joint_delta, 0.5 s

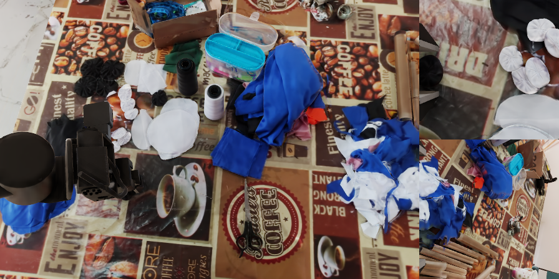R joints 23 -21 -63 -153 11 74 95, 252 -436 216, 73 31 -61, 38 -93 -1, 107. L joints 84 120 57 -130 156 6 67, 303 183 15, 1 0 -100, 17 -99 0, 49. Camera 153 3 711, 35 -1 -94, -1 -100 0

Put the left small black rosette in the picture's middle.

L505503497506495500494499
